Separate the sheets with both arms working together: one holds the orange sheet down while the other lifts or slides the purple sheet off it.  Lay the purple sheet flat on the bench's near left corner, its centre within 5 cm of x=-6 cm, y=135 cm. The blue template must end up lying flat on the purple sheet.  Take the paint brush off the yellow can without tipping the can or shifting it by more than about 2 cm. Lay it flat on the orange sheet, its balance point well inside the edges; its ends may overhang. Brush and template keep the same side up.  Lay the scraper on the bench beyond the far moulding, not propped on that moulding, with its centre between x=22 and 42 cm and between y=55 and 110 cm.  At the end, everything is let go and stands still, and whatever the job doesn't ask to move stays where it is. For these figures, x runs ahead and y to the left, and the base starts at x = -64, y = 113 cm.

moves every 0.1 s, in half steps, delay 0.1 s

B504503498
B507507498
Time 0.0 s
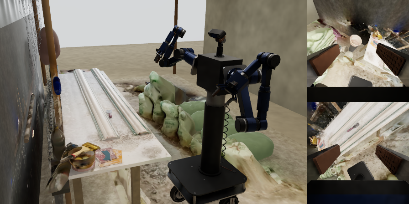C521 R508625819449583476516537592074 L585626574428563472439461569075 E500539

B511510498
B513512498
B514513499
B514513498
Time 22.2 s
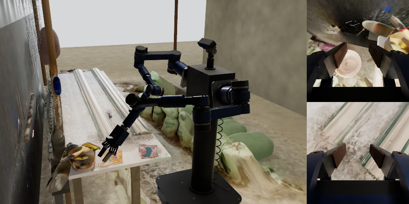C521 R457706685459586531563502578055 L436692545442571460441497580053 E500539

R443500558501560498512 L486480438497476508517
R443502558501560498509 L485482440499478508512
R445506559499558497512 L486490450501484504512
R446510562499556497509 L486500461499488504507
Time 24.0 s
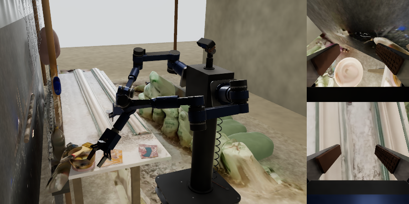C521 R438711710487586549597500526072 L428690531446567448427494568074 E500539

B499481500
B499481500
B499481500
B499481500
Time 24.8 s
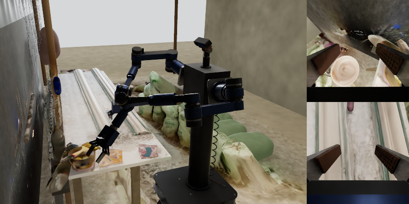C521 R435711720487586549597500526072 L425690540446567448427494568074 E500539

B499480500
B499480500
B499480500
B499481500
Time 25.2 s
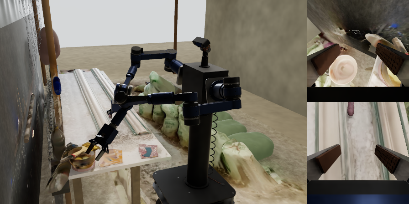C521 R433711725487586549597500526072 L423690545446567448427494568074 E500539

B499481500
B499481500
B499481500
B499481500
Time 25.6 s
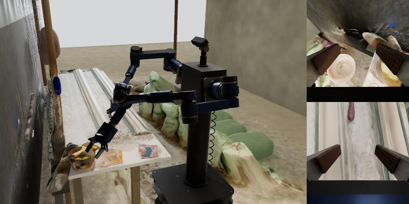C521 R431711729487586549597500526072 L422690550446567448427494568074 E500539

B498481500
B498481500
B498481500
B499481500
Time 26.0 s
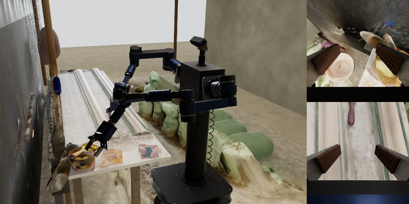C521 R430711734487586549597500526072 L420690555446567448427494568074 E500539

B499481500
B499481500
B499481500
B499481500
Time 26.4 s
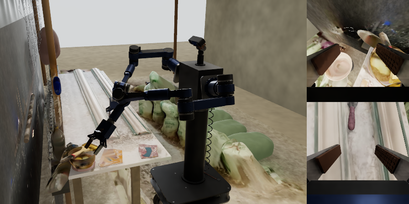C521 R428711739487586549597500526072 L419690559446567448427494568074 E500539

B499480500
B499480500
B499480500
B499481500
